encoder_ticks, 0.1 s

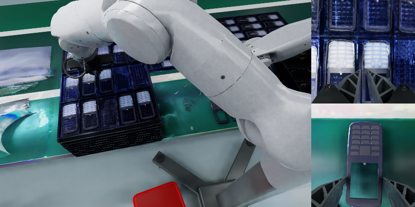R joints 2 -79 -33 -95 163 -2 -56, 393 28 36, 25 1 -97, 1 -100 -1, 51. L joints 133 46 -68 -66 -122 31 -37, 417 571 188, 26 1 -96, 4 -100 0, 8. Camera -125 440 762, 55 -9 -83, -17 -99 -1
2066,1154,1677,972,3904,2028,1408,51,3557,2567,1277,1300,657,2396,1629,8

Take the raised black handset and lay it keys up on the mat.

2072,1153,1670,969,3904,2019,1409,36,3557,2567,1277,1300,657,2396,1629,7
